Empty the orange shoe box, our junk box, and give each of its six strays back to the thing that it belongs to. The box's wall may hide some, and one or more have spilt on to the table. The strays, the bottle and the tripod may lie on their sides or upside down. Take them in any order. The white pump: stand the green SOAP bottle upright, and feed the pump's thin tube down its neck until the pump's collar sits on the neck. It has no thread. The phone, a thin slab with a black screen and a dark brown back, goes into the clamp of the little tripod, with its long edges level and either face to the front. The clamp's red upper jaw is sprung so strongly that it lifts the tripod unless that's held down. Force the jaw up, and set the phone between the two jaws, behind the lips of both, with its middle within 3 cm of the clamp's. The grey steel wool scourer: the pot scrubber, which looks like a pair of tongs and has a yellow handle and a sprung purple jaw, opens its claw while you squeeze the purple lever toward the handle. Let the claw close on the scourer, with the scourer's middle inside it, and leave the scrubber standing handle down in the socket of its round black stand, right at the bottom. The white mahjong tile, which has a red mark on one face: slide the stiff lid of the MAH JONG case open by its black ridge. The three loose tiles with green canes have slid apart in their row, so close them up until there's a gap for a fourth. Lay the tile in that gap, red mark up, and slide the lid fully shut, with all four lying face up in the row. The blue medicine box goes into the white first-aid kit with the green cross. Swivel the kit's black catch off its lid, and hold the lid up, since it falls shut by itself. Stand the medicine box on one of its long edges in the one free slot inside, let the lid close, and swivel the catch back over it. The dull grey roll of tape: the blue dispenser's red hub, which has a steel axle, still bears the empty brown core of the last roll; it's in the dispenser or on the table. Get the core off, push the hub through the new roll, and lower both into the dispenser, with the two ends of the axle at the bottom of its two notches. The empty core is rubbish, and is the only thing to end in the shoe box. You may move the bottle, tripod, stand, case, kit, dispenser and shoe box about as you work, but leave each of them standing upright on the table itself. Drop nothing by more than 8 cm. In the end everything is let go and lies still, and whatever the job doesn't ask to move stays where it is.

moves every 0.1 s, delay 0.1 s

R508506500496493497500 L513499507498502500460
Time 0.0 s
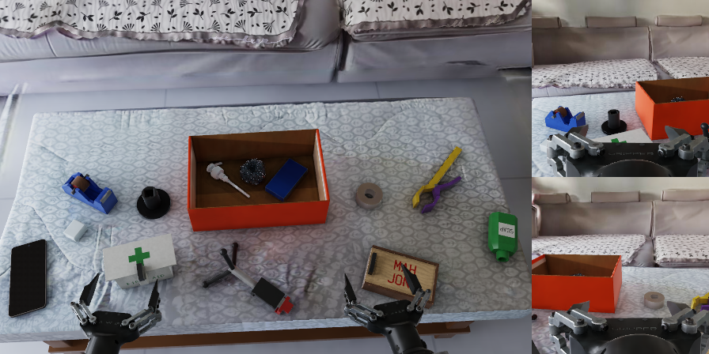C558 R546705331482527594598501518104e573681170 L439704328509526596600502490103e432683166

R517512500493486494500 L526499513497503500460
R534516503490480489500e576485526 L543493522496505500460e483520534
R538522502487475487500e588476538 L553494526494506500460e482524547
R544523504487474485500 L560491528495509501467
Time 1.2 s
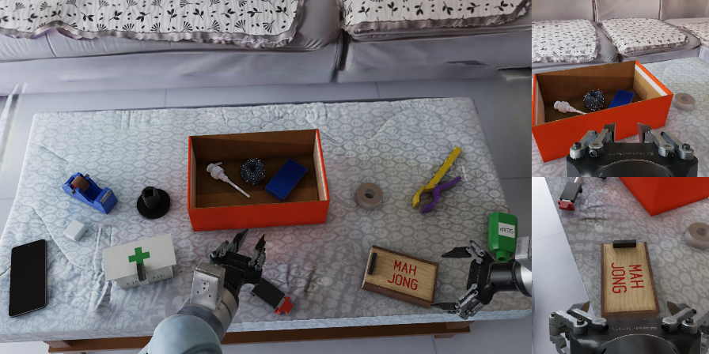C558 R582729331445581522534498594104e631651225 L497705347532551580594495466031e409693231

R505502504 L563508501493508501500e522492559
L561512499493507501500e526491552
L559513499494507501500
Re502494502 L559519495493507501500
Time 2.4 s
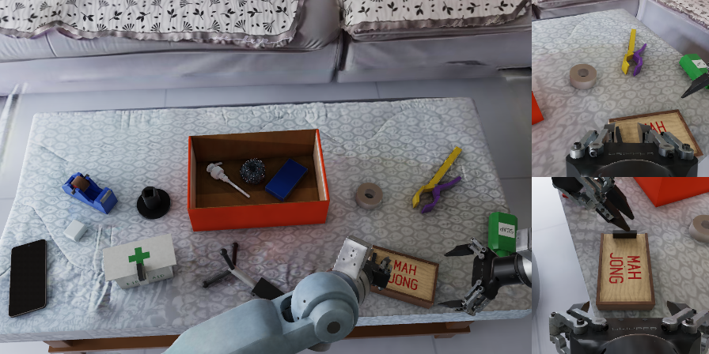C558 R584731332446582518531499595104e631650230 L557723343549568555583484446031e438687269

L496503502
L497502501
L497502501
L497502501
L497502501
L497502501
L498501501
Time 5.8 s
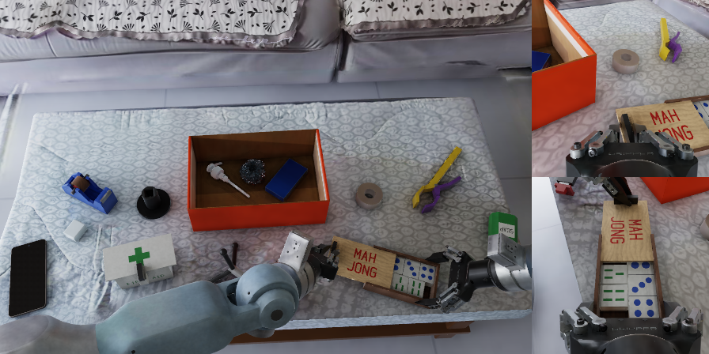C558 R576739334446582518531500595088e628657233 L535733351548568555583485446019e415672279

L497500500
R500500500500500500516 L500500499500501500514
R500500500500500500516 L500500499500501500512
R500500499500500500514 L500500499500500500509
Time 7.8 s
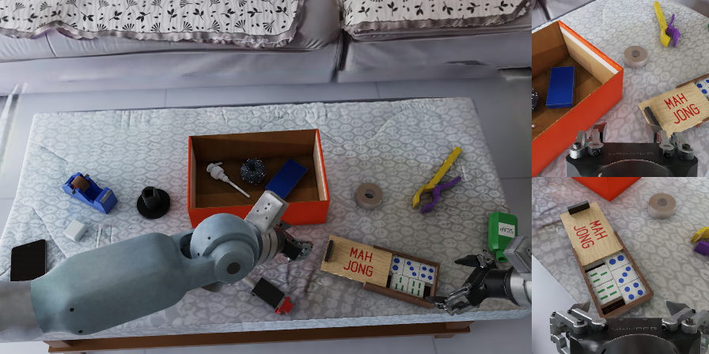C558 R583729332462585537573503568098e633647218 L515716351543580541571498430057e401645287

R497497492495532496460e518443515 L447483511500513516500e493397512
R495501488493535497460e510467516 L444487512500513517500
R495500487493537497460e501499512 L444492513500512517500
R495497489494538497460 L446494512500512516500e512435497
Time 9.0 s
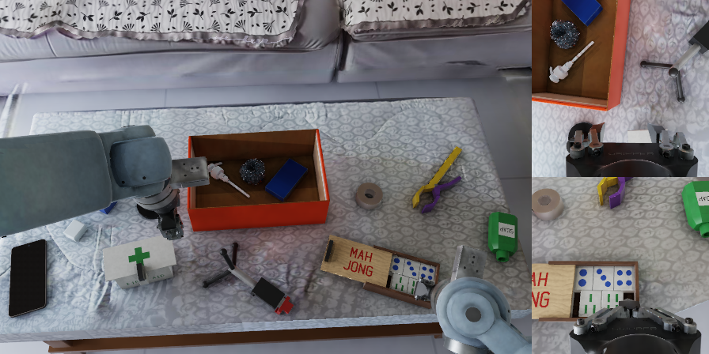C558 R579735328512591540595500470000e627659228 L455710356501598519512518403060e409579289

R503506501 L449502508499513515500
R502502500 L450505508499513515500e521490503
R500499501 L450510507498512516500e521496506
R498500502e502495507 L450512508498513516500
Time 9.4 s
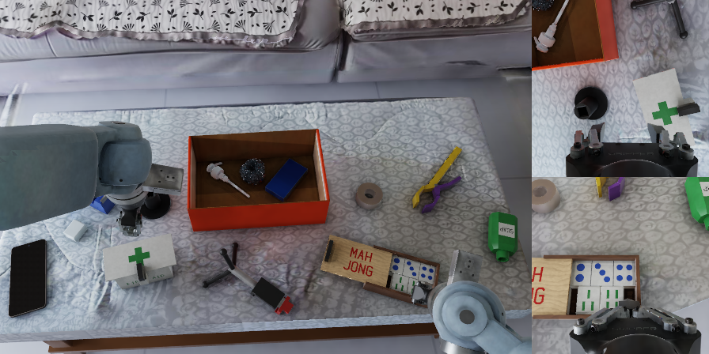C558 R579738328513591539595500470000e628657230 L435712359484597518489516402060e415575290

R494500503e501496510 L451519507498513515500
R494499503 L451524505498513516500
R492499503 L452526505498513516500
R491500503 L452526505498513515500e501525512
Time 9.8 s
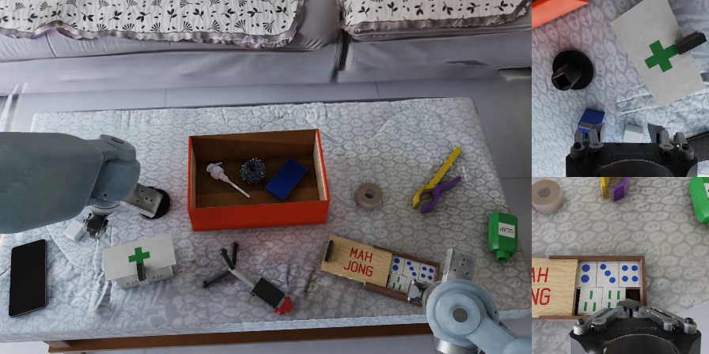C558 R577738329513591540595500470000e628657233 L415720361467592519468508406060e420578294

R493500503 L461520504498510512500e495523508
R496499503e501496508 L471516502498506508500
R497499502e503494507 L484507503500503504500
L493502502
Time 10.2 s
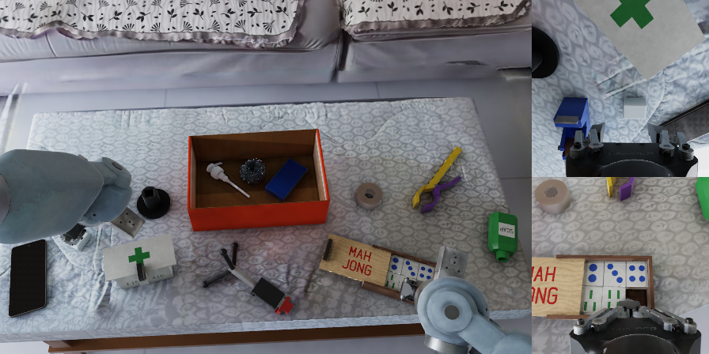C558 R574738330513591539595500470000e627658235 L402727362457587522455500411060e420585297

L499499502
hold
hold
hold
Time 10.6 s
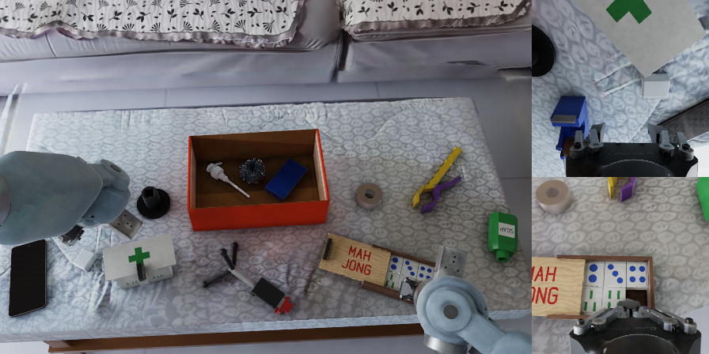C558 R574738330513591540595500470000e627657235 L401728362456587522454500411060e420586297

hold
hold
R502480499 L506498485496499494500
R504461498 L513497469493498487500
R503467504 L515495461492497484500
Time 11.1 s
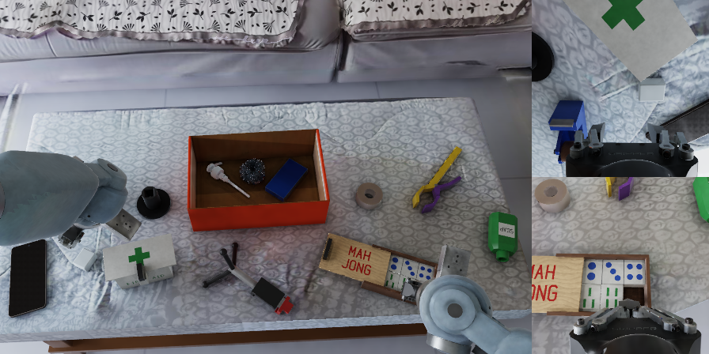C558 R575734329513592538595499469000e628656235 L403727358461590519455499411060e418584296

R499487503 L517496460491497484500
Re503493504 L511497476495498490500e476495486
Re503493504 L504498493499500497500e487500494
L503500499
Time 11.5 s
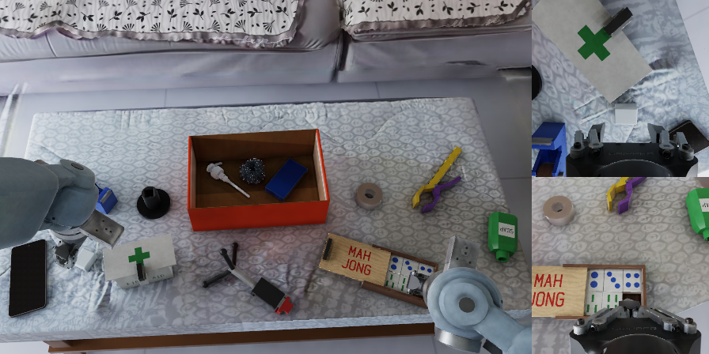C558 R575728330513591539595500469000e630652236 L407726347476596511457499410060e408579289

L502500499
L501501498
hold
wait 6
L497512501
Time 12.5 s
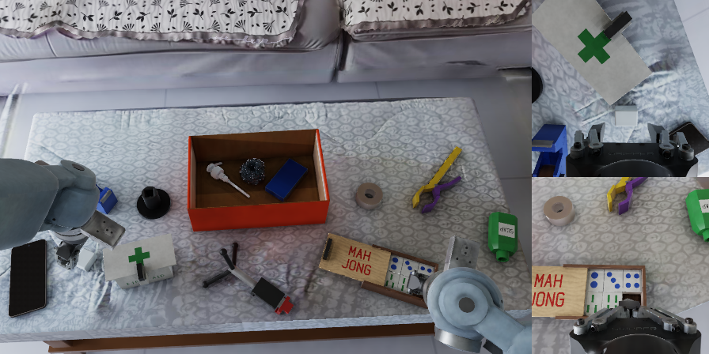C558 R575728330513591540595500470000e630651237 L408726347477597511457499410060e407580289

L493524503
L491530503
L491529504
L494517503
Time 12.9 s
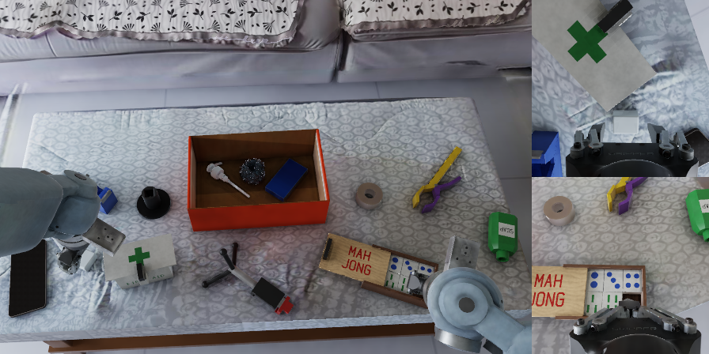C558 R575728330513591540595500470000e630651237 L406735347477597510457499410060e407586292

L497507503
L499500504500500500460
L500500502500500500460
L501499502500500500460
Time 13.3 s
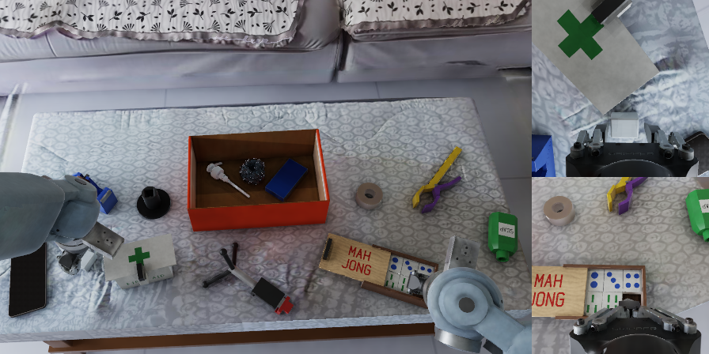C558 R575728330513591540595500470000e630651237 L404739347477597510457499410043e407589293

L501499502500500500463
L501500502500500500463
L501500502501500500463
L501499502e497501499
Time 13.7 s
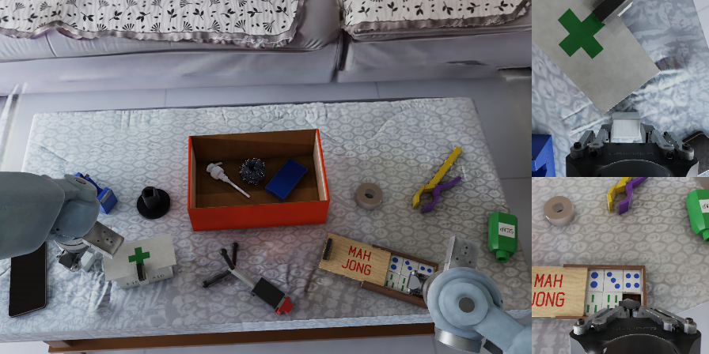C558 R575728330513591540595500470000e630651237 L404739348476597510457499410037e407589293

hold
hold
hold
hold
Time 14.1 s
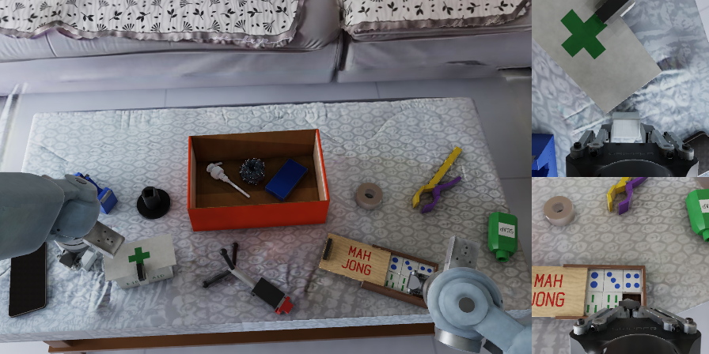C558 R575728330513591540595500470000e631650236 L405738348477597511457499410037e406589292

R488494502502499507540 L500486500
R476489504503497515540 L501471500
R466482507504496522540 L505452500499500495490
R459478508505495526523 L509443497498499491490
R457476508506495527511 L514439498498497487490
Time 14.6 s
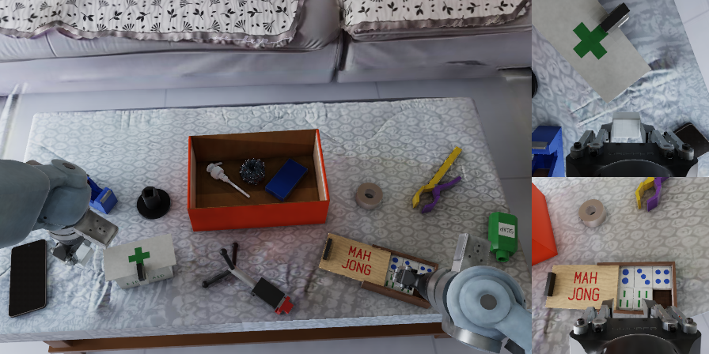C558 R562723331487589543593526475042e634644233 L406726346481598508457499410037e403581287

R457478507506495527500 L521442496497496484490e467479462
R458479507505494527500 L536455497496495478490e465497469
R459480507504494527500 L551467499496495472490
R459480508505495527500 L556482501495494471490
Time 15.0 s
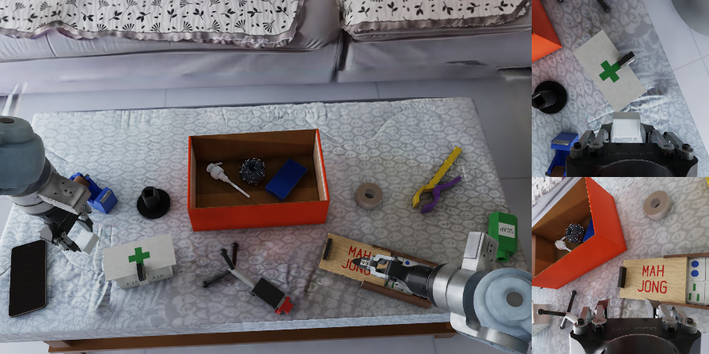C558 R541712334448572546576563487049e635639229 L419706344508600502463505407037e392575275

R458480508505495528500 L557493502494494472490
R458481508504495528500 L559500500493494472490
R458481510504495528500 L559500500493494471490e484542505
R467486508503496522500 L558500500494494471490e485546506
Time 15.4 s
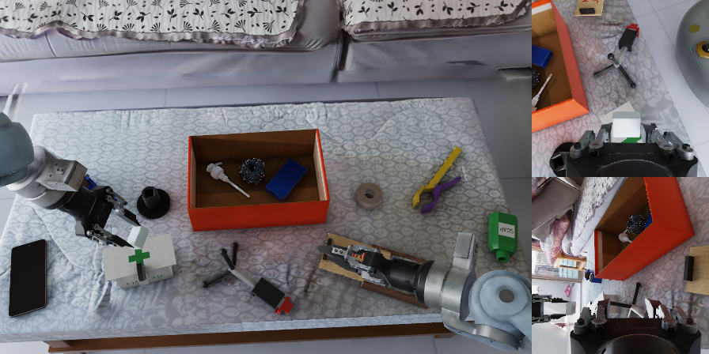C558 R522701336420541544544590498049e632649229 L444702344549587497475510404037e386585274

R476491507502498516500e488522510 L559500499494494471490
R490496505502499508500e498503510 L559500499493494471490
R498502502 L559501499493494471490
R502502502 L559504498493494472490e503558510
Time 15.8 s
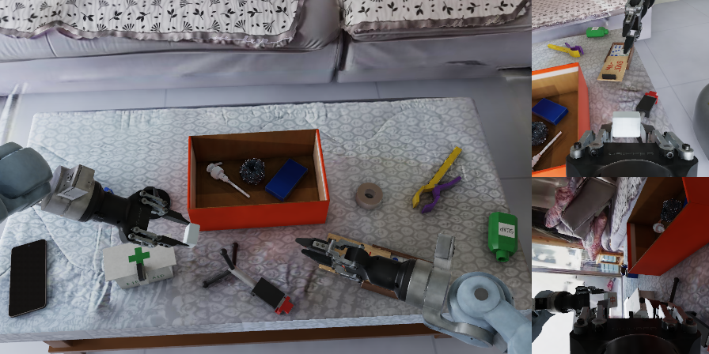C558 R513697337412523541526597502049e627658231 L468701344581558497488511401037e383604278

R501501501 L562503496493495472490e507564509
R501502500e505490506 L562500496492495470490
R501502500e506488507 L563501494492495471490
L551503494494496478490e519561502
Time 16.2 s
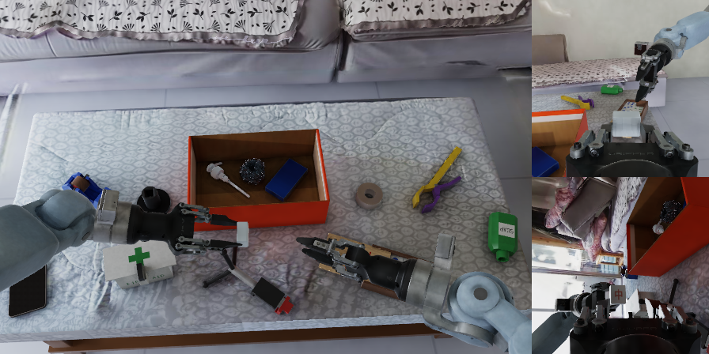C558 R513697337412523542526597502049e628656232 L492700344598519501500504400037e386626281

L538504495496498483490e515555495
L519500502498498490490
L509500501499499497490
L502498503
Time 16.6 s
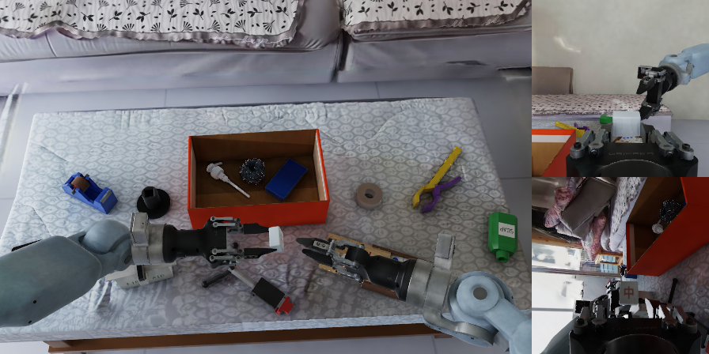C558 R513698337412523542526597502049e629655233 L505702342600500503503499400037e391643281

L502498501
L502498501
L502498501
L502498501
L502498501
L502499500
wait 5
R490503507
R481506514499500500500
R476506514
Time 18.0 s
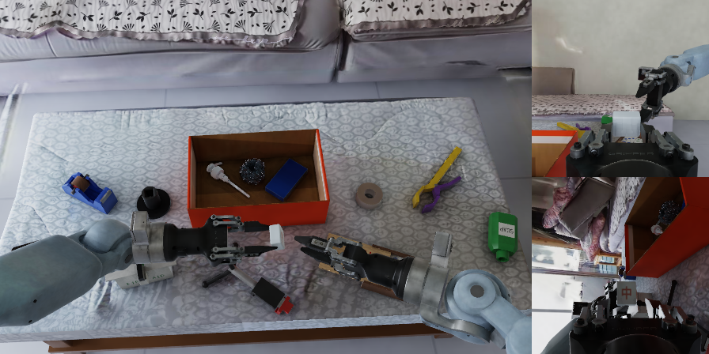C558 R511699339412524542527596501049e628657235 L505701343600500504504499400037e391644281

R479505511 Le497512492
R487503506e496503513 Le496514490
R495501503e502495510 L496499503
R499501501500500500460 L494501503
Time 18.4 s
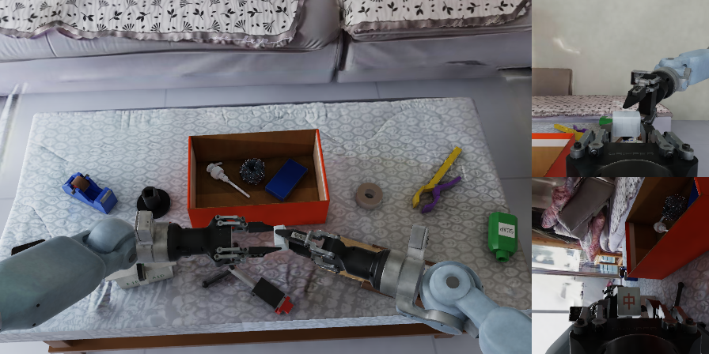C558 R504700343412523542526597501049e623663240 L507701342600499503503499400037e391646280

R499501500500500500460 L495502502
R499500499500500500460 L494502502
R499500499500499500470 L494502502
R500500499500499500470 L494502502
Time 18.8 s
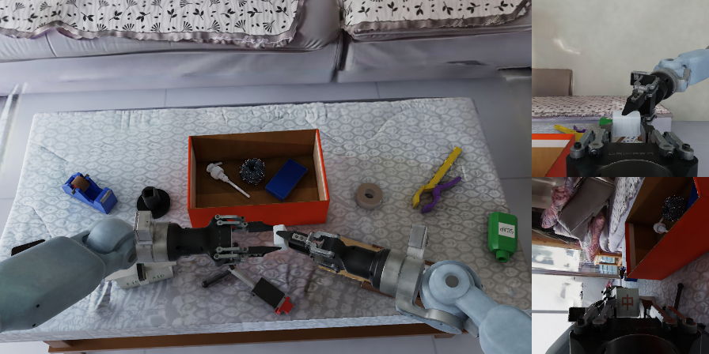C558 R504700343412523542526597501031e624662240 L507700342600499503503499400037e391647279

R500500500500500500470 L494502502
L494502502500499501516
L495502503500499501516
L496502503500499501514
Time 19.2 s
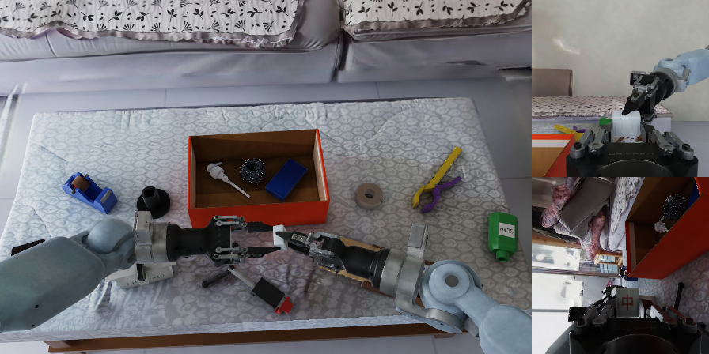C558 R504700343412523541526597501031e624662241 L506701342600499503503499400043e391647279

L499501501500500500505
hold
hold
hold
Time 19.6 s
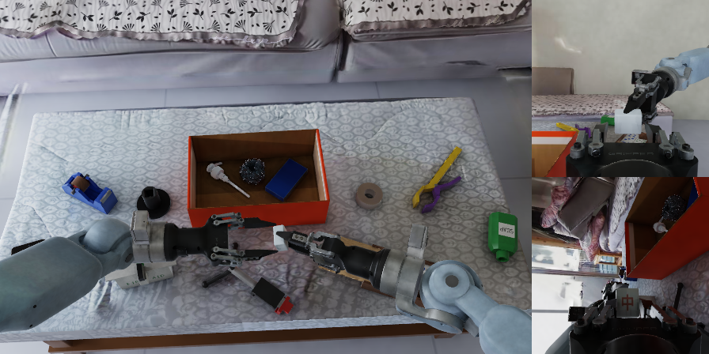C558 R504700343412523541526597501031e624661240 L505701343600500503503499400052e390647279

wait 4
R512501495499501497490 L486500500
R524502491499501493490 L472500500500499500500
R539511490497504482490 L454502513497489505500
R546519490495506473490 L447503522495480508500e458488458
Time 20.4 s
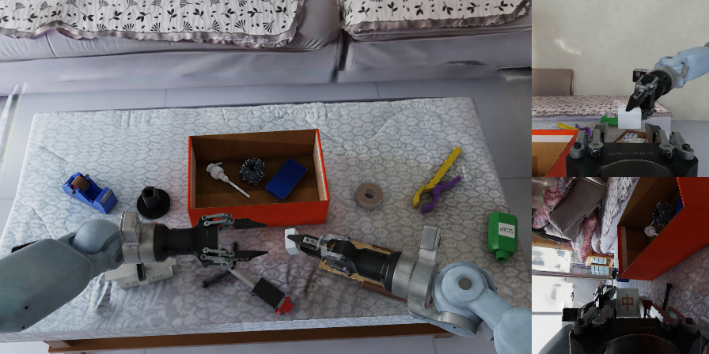C558 R512703341416532543535594498031e628655238 L498701344600500506506498400052e387645275

R547518488495506470490 L446500522494476510500e456485451
R545517489495506471490 L449497522493474509500
R545517489495505471490 L452499520493475509500
R546518489494505471490 L453504521493475510500
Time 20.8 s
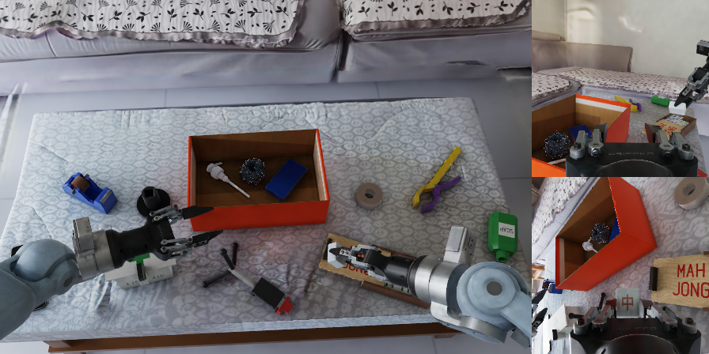C558 R534713338443568547571569486031e634642236 L475703355590516541542492410052e372639259

R546519490495506471490 L454514519493476510500
R546520490495506471490 L455519519494477509500e489496477
R543520489494506471490 L457527518493478509500e494502484
R544520491494506471490 L457530519493477509500
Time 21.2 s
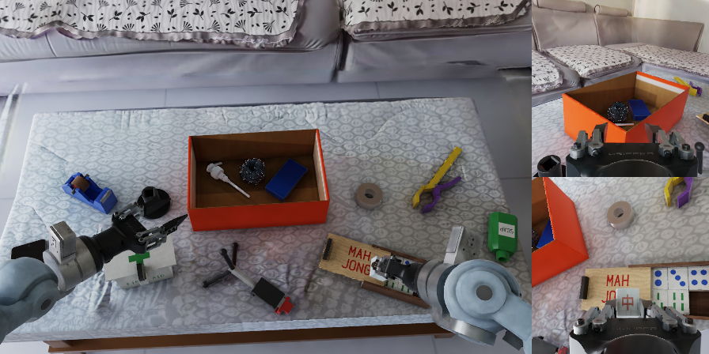C558 R556722335484588545592530474031e633642239 L455710364567533567572492431052e366634249

R532516493496504478490 L459531518494478509500
R525514495497503484490e490519511 L459532518494478509500
R513508497498502492490 L471526514495483506500
R502504498 L483519509496489504500
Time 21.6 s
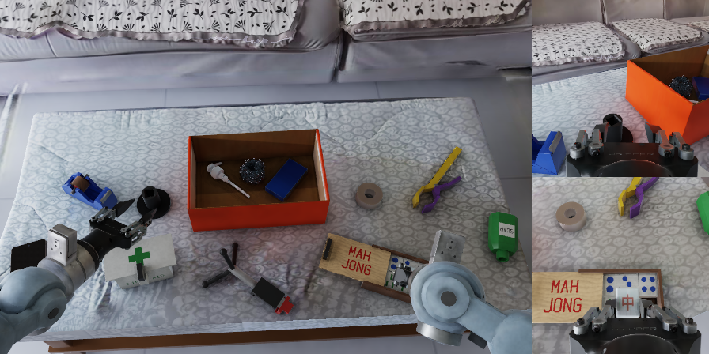C558 R570728333513590541595501467031e629650244 L436722371537546580591498459052e366635248

L490510506498494503500
L499503502
L502501500
L502501500
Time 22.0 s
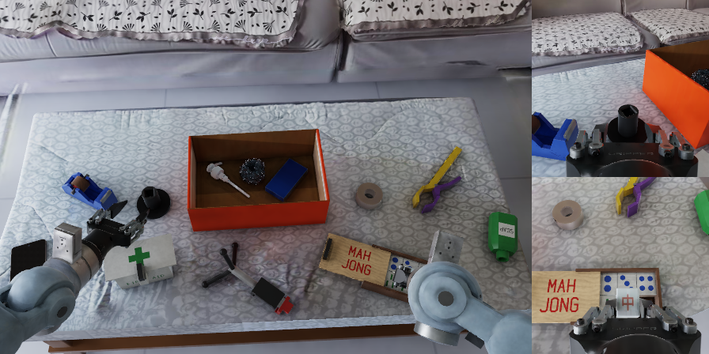C558 R570728333514590540594500467031e629651244 L432725373529550582594500467052e367637250

L502500500
L503500500
L503500500
L503500500
L503500500
L503500500
L502500500
hold
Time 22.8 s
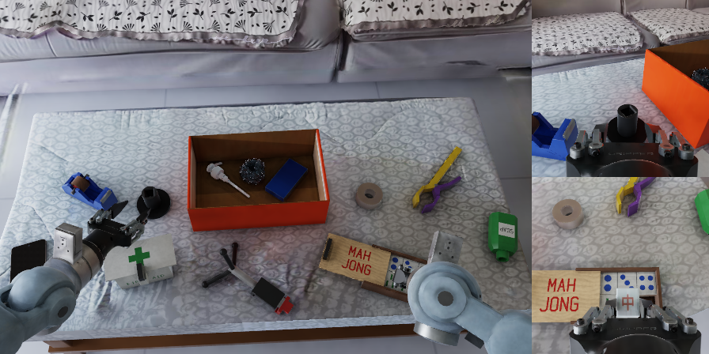C558 R570729333514590540594500467031e629651244 L432726373529550582594500467052e368637251

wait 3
R500505500 L505506509
R500510500 L509512519
R500513499 L510515524500501500500
R501513499 L507515523
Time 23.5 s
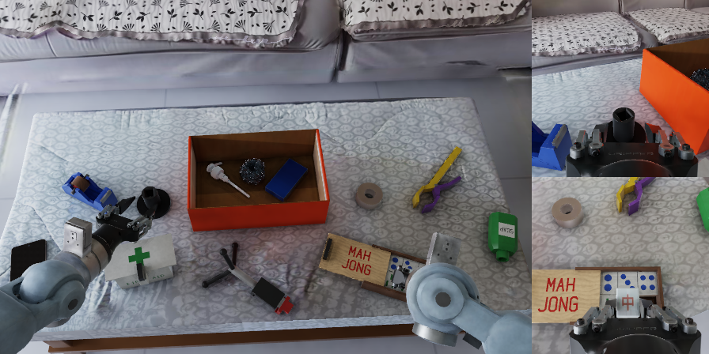C558 R570731333514590540595500467031e628652244 L436728378530550581594500465052e370640255

R501508499 L501510515
R500504499 L499505506
Re502494504 L497503502
R500501500500500500514e502493504 L500502501500500499460
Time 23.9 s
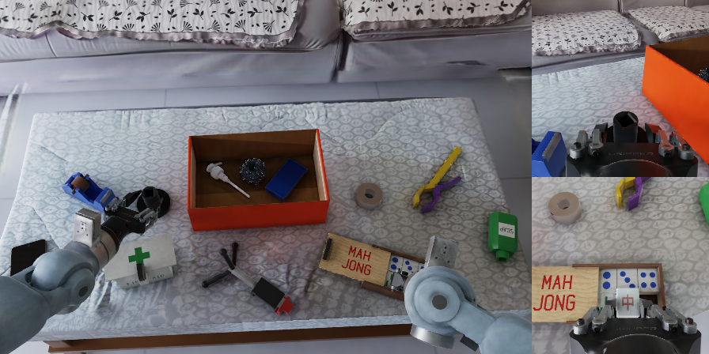C558 R570733333514590540594500467031e628652244 L437732383530550581594500465052e373643259

R501500500500499500508 L500501501500500499460
R502500500500500500506 L498501500500500500460
R502500500 L499500500500500500467
L499500500500500500467
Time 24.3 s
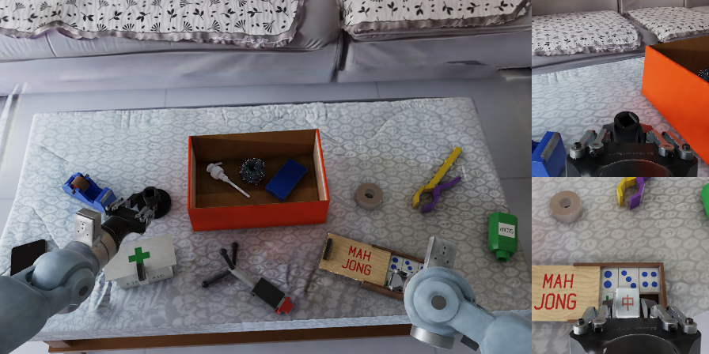C558 R570734333514591540595500468038e629651245 L437732383531549581594500465034e374643259

L499501500500500500467
R500498499
R500495498
R499494498
R499493498
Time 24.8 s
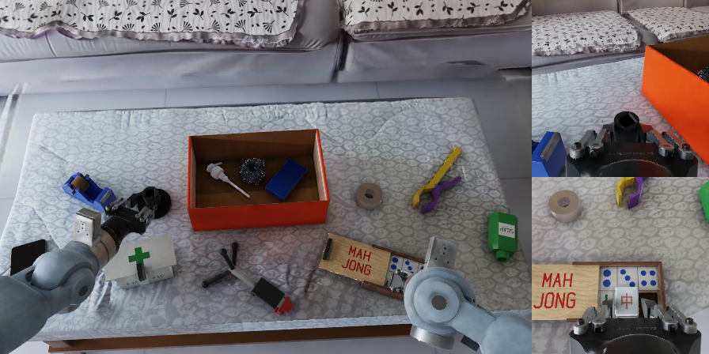C558 R570733332514591540595500468038e629650245 L437732383531549581594500465034e374643259

R500495499
R500496501
R500497501500500500462e502494503
R500498501500500500462e502494503
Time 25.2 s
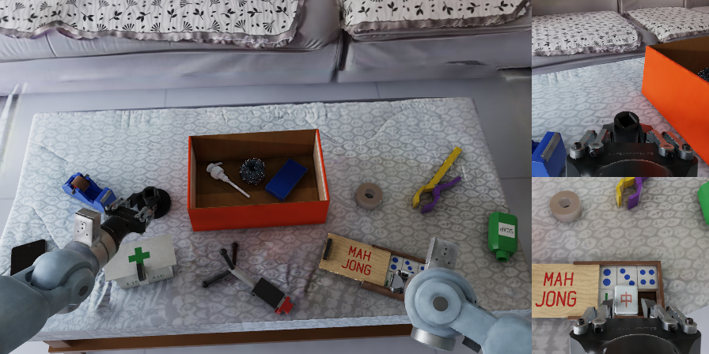C558 R569732331514591540595500467034e629650245 L437732383531549581594500465034e374643259

R501499501501500500470
R501499500501500500470
R501499500500500500470
R505497497
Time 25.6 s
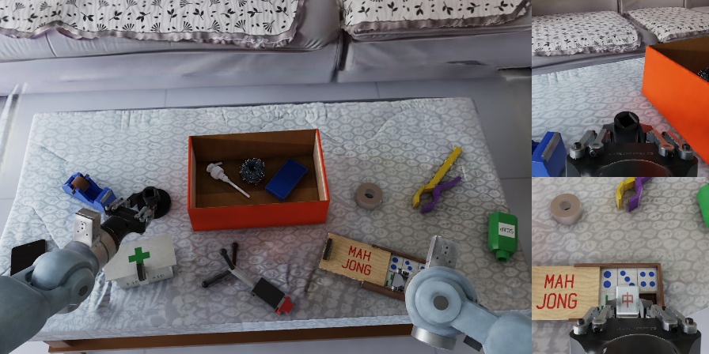C558 R570732332514591540595500467030e630648246 L437732383531549581594500465034e374643259

R509495496
R508495497
R505497497
R506498497
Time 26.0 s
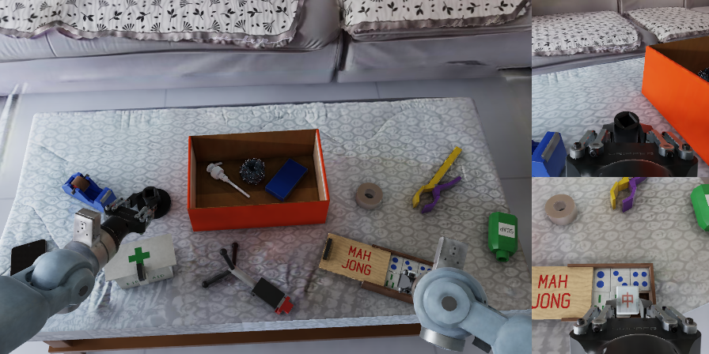C558 R572731331514591540594500467030e631645244 L437732383531549581594500465034e374643259

R508498497
R507499497
R506499497
R506499497
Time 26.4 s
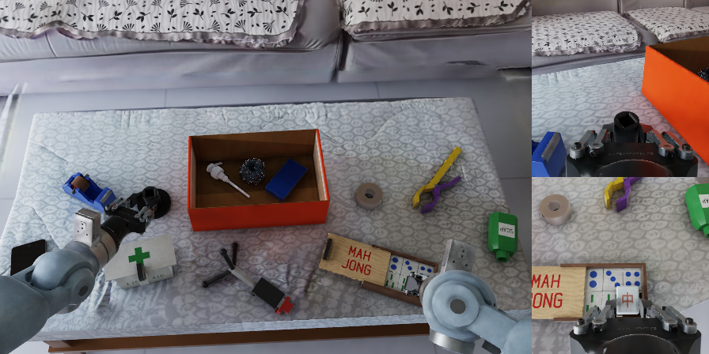C558 R575730329514591540594500467030e632643242 L437732383531549581594500465034e374643259

R504499498
hold
hold
hold
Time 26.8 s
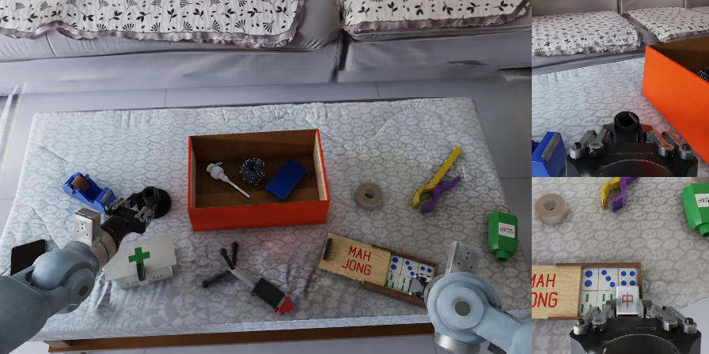C558 R577730329514591540595500467030e633641241 L437732383531549581594500465034e373642259

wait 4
R500501500 L500485500
R500502500 L500471500
R501503499 L499457501
R501503498 L499450506502499499490
R502502497 L501449506
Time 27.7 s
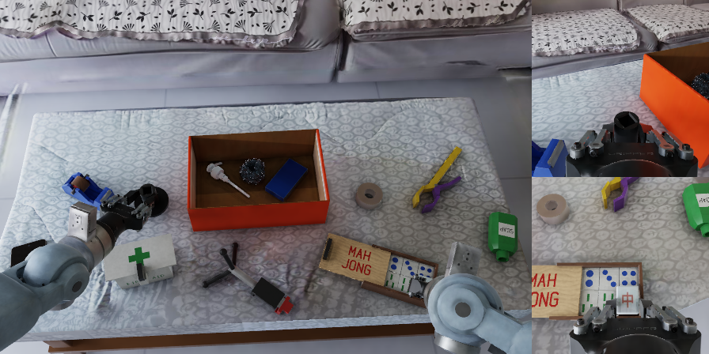C558 R576731329513591540595500468030e633641241 L437724382530552580594500465034e371639257

R502502498 L502461505
R501502498 L503461503503499499490e494495490
R501503498 L505459500e494495489
R501503498 L508451501503499499490
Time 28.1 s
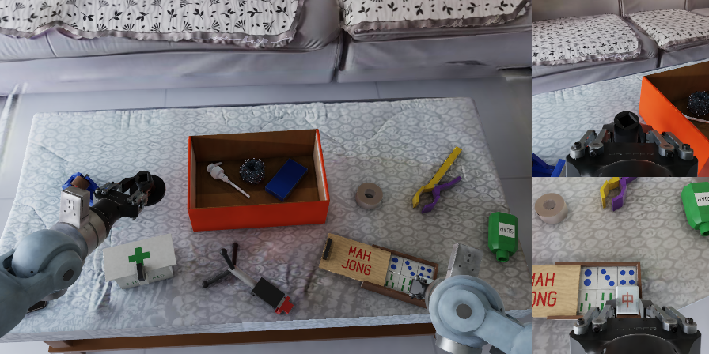C558 R577731328514591540595500467030e634641240 L437712382529552580594500466034e369635254

R501502498 L506464502
R501502499 L515473497502499499490
R500503499 L524479491501498499490
R500503499 L536475488502499498490
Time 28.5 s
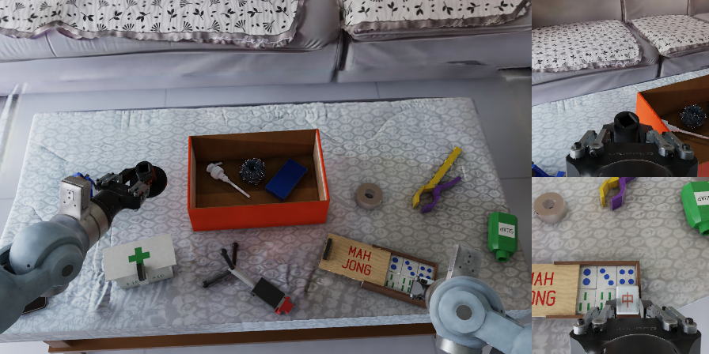C558 R577731328514591540595500467030e634641240 L441703380527552581595500469034e368634253

R500503499 L529479494
R500502499500500499514 L530486493
R500502499500500499507 L531490491502499500490
R500502499500500500506e501496503 L542491486502499499490e511518512
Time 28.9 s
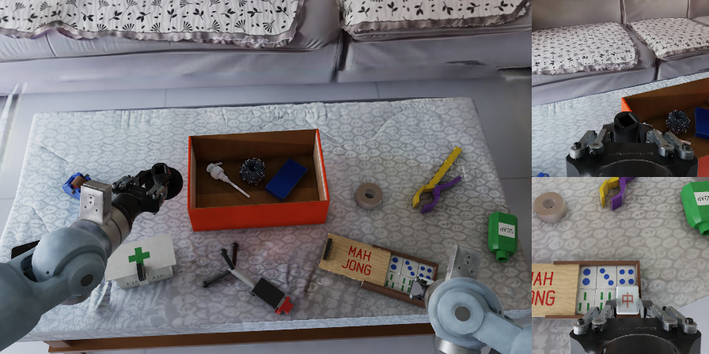C558 R577732328514590540595500467034e633641240 L450699377525551582596500471034e369635255

Re501495503 L533491489e509515508
L530491490
L531490490501499499490
L542491486501499498490
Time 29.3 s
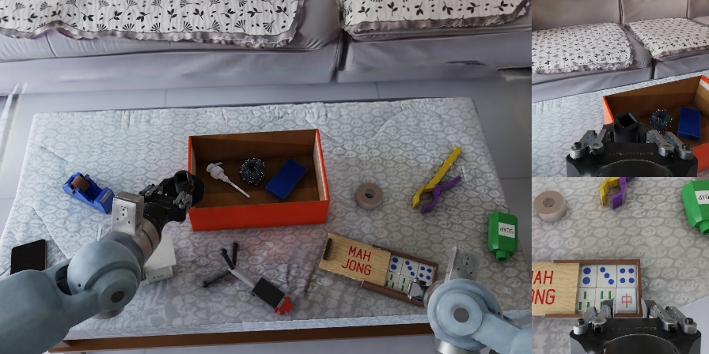C558 R577732328514590541595500468037e634640241 L462699372523551583596500473034e373640260

L532491490
L530491490
L531492489501499499490
L541493485501499499490e523524515
